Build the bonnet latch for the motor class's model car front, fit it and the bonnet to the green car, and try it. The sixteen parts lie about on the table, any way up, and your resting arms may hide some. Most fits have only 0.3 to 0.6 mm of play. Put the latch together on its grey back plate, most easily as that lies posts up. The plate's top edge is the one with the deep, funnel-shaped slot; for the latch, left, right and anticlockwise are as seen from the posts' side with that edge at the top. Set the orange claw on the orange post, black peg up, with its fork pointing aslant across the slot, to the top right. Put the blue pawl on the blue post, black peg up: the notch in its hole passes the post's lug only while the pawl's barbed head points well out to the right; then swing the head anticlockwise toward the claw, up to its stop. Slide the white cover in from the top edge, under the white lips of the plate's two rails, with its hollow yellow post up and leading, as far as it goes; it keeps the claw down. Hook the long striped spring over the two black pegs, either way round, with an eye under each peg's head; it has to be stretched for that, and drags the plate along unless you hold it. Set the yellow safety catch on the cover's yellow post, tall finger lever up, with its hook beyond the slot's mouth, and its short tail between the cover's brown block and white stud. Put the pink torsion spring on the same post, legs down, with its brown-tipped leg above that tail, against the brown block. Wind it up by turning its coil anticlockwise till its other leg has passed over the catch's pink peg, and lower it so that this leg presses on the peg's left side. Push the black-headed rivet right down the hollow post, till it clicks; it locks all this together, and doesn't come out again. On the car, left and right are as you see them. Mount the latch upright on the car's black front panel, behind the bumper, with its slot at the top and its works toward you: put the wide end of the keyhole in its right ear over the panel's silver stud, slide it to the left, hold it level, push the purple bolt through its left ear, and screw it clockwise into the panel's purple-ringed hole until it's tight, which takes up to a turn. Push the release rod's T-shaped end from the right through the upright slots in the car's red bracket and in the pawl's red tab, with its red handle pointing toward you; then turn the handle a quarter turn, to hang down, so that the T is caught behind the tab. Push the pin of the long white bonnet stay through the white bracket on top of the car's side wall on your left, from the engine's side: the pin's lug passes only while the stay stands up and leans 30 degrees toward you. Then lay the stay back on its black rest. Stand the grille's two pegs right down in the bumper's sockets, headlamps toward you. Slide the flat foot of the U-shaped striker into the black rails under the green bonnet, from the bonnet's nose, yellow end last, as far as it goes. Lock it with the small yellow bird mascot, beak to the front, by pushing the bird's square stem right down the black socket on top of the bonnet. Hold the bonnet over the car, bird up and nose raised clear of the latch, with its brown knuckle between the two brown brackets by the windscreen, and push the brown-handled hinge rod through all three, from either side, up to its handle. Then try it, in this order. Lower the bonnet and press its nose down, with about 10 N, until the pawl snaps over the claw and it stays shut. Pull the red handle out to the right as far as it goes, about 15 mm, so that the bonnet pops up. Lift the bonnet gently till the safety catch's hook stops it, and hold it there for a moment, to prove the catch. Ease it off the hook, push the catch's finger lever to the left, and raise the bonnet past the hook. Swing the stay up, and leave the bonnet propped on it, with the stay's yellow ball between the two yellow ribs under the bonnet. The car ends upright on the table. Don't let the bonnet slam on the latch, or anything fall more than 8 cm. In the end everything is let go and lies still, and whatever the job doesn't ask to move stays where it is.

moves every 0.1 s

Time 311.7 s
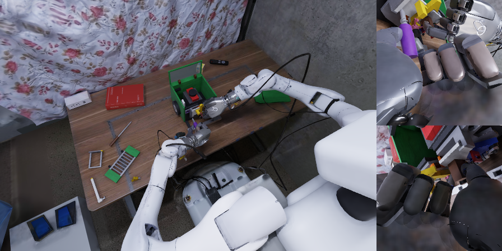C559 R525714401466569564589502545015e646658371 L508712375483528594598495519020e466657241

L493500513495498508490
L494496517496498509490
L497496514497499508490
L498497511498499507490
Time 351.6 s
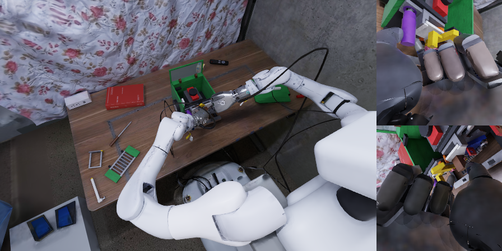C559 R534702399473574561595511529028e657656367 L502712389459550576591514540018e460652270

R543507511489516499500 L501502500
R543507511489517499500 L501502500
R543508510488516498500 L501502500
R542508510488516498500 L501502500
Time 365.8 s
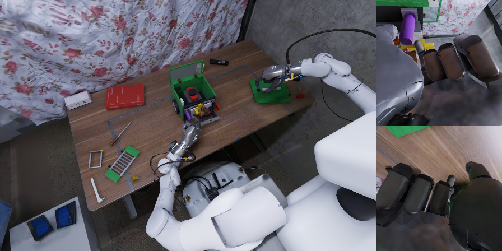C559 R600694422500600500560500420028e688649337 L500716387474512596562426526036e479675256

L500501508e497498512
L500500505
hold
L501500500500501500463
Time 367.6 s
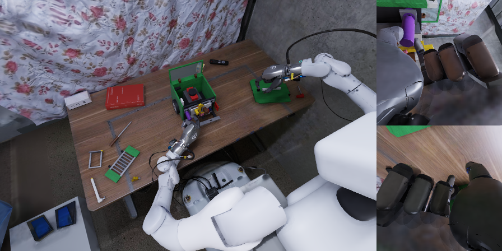C559 R600694422500600500560500420028e688649337 L500714388475513596562426526020e476673257

L500492501
L500493503
L499494504e495495506
L498494504e494495507
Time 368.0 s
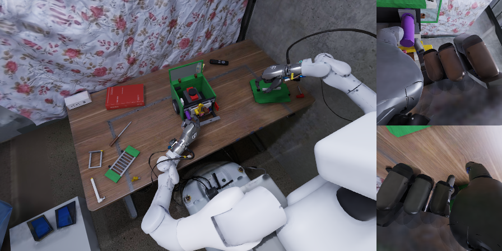C559 R600694422500600500560500420028e688649337 L500714388475513596562426526020e475672258

L498494505
L499495505
L498495504
L498494504
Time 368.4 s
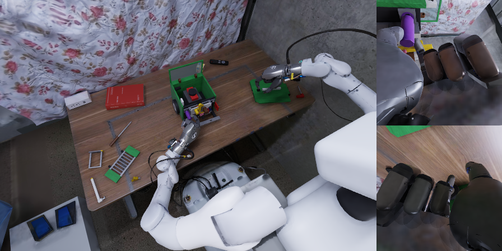C559 R600694422500600500560500420028e688649337 L500714388476513596562426526019e475671259

L498494504
L498494504
L498494504
L498494504
L498494504
L498494504
L497494504
L497494504
L498494504
L498494504
L497494504
L498494503
L498494502
L498494501
L498493500
L498494500
L498495501
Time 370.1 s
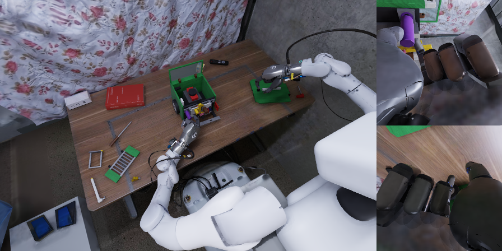C559 R600694422500600500560500420028e688649337 L500713388475513596562426526019e474671258

L498495502501499502490
L498494502500499504490
L498494502497500510490
L498494502495500515490e478476496
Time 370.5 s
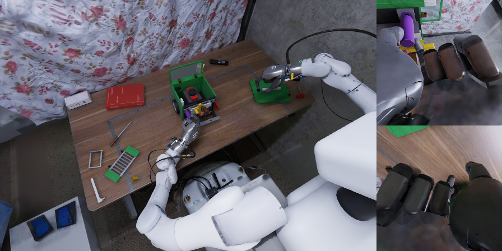C559 R600694422500600500560500420028e688649337 L500713388474514595569434529019e471667257

L498494503494500516490
L499494503494500516490
L498493503494500517490
L498493503495500517490
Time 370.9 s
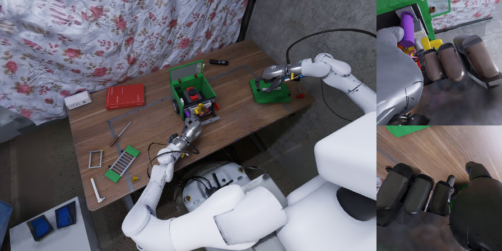C559 R600694422500600500560500420028e688649337 L500713389470517594583456534019e464658255

L499493503495500516490
L499493504494500516490
L499493504497500510490
L499492503
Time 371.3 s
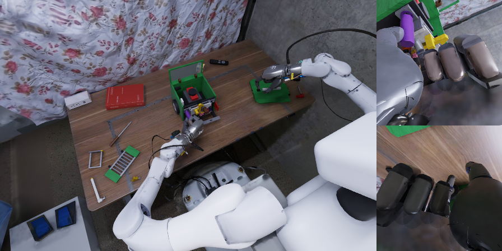C559 R600694422500600500560500420028e688649337 L500713389468518593589473536019e460652254

L498493503
L498494503
L498494503
L498494503
L499494503
L499494503
L498494503
L498494503
L498494503
L498494503
L498494503
L499495503
L499495502
L498495502
L499496502
L499496502
L499496502
L499496502
L499496502
L499497502
L499497502
L499497502
L499497502
L499497502
L499497502
L499497502
L499498502
L499498502
L499497502
L499496502500500502490
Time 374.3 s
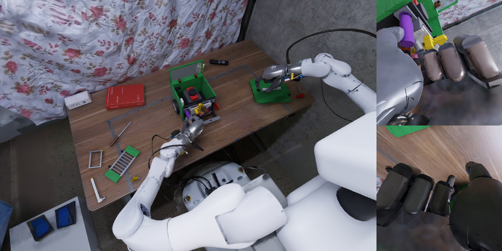C559 R600694422500600500560500420028e688649337 L500713389468517593589473536019e460651254

L498495502499500504490
L499496502496500511490
L499497502493500518490
L499498502493500520490
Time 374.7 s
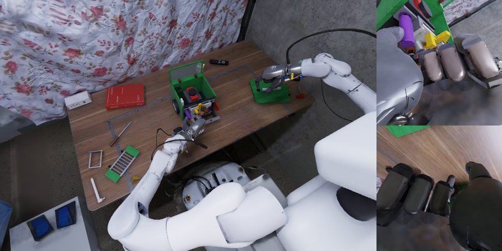C559 R600694422500600500560500420028e688649337 L500712389464518592593493537019e458647255

L499498502493500520490
L499498502493500520490
L499498502492500520490
L499498502492500520490
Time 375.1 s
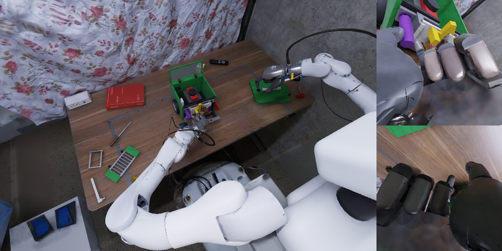C559 R600694422500600500560500420028e688649337 L500712389460518590590523536019e457645261

L500499502493500521490
L500500502493500521490
L500500503493500520490
L499500503492500520490
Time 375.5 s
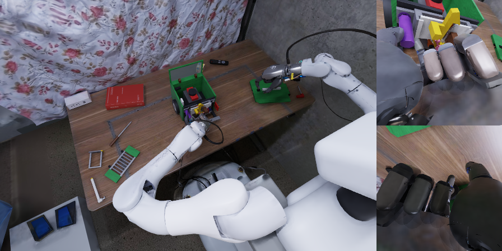C559 R600694422500600500560500420028e688649337 L500712389455516588580551532018e458647273

L499500502492500521490
L499500502496500513490
L499500502499500504490
L498500501
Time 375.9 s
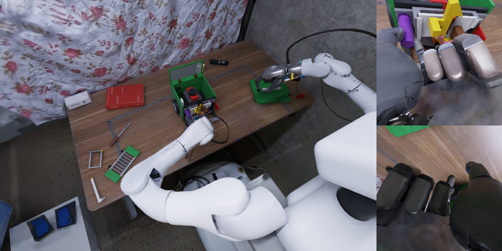C559 R600694422500600500560500420028e688649337 L500712390453514587572564528018e461648283

L498500501
L498500501
L498501501
L498501501
L498500501
L498500501
L498501501
L498501501
L498500501
L498501501
L498501501501500501521
L499500500501500501521
L499500500500500501516
L500507495
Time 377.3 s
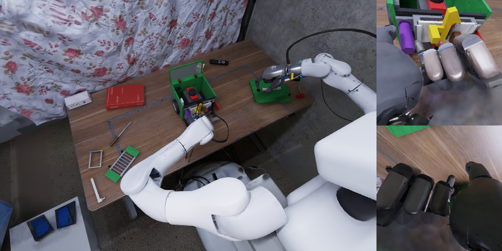C559 R600694422500600500560500420028e688649337 L500710391453512587571564530034e460648281

L502507490503500486500
L504506485509500472500
L496510480510498469500
L496513482509499469500
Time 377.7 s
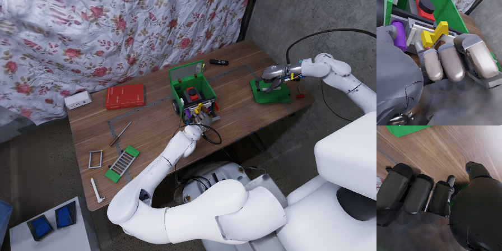C559 R600694422500600500560500420028e688649337 L502708389459514590589527536035e457645263

L496515485509499468500
L495514489510499468500
L496514491510500469500
L497517491509500469500
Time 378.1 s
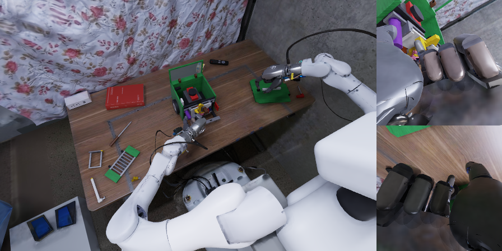C559 R600694422500600500560500420028e688649337 L501707388467515593591477536035e459648253

L498519491509500468500
L500521491509500468500
L501522492509500468500
L503520493510500468500
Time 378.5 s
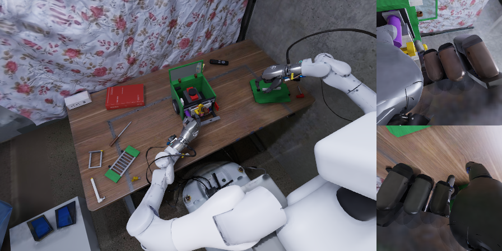C559 R600694422500600500560500420028e688649337 L500708388473512596573438528035e467662255

L504518493504500481500
L504516495499500495500
L504509496
L506508496
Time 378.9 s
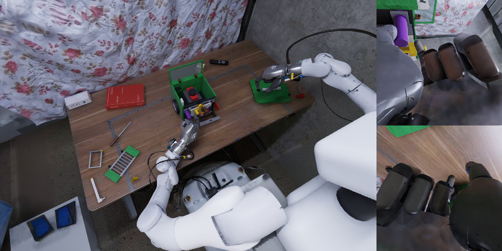C559 R600694422500600500560500420028e688649337 L499710387474511596562426525035e472669258

L506507496
L506507496
L505507496
L505507496
L505507496
L505506497
L505506497
L503505497
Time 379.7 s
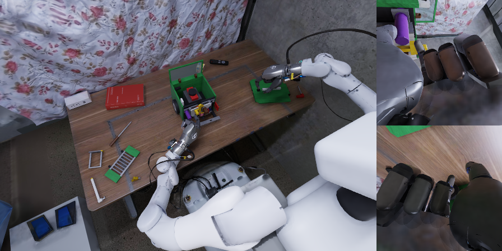C559 R600694422500600500560500420028e688649337 L500711387475511596562426525035e473669258

L503505497
L503505498
L503504498
L503504498
L503504498
L503504498
L503504498
L503504498
L502503498
L501502499
hold
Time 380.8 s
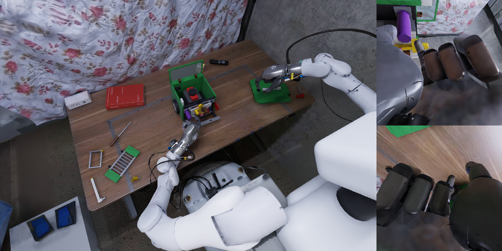C559 R600694422500600500560500420028e688649337 L500712386475512596562426525035e473669257

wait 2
L500502502
L499503505
L499503507
L498500507
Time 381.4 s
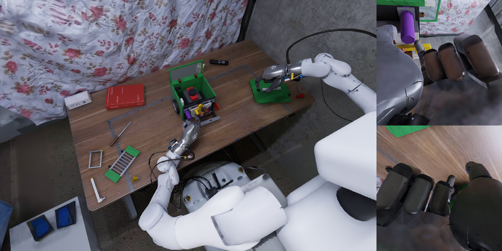C559 R600694422500600500560500420028e688649337 L500713387475513596562426526035e474670259

L498500507
L498499505
L499499503
L499499502501499500464
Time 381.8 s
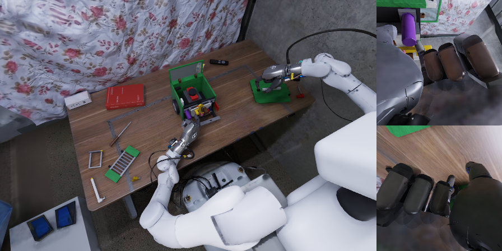C559 R600694422500600500560500420028e688649337 L500714389475512596562426525027e474670260

L499498502501499500464
L499499501500499500484
L498499500500499500484
L498499500500500500484
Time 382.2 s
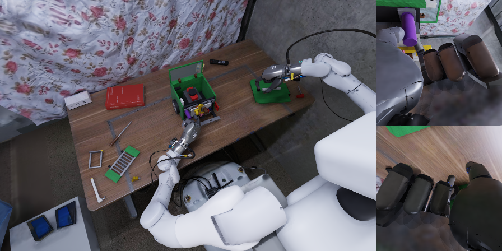C559 R600694422500600500560500420028e688649337 L500714389475512596561425526018e474671260

hold
hold
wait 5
L498498501499499503490
L498496502498499506490
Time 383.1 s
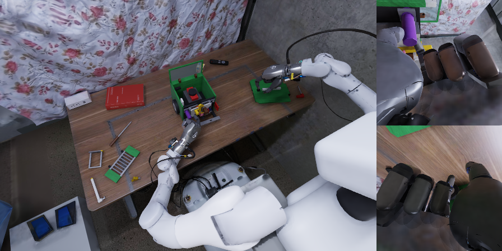C559 R600694422500600500560500420028e688649337 L500714389475513596563427526018e473670260

L498496502495500514490
L499496501492500521490
L499496501491500523490
L500495501491500523490
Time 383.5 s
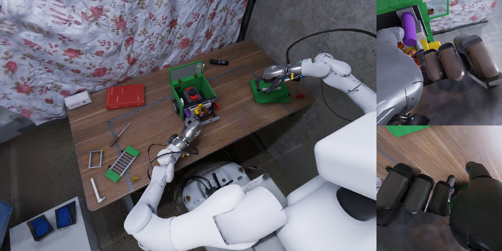C559 R600694422500600500560500420029e688649337 L500714389470516594581453534018e464658256

L500495501491500523490
L501495501491500523490
L501496501491501523490
L502496501491501523490
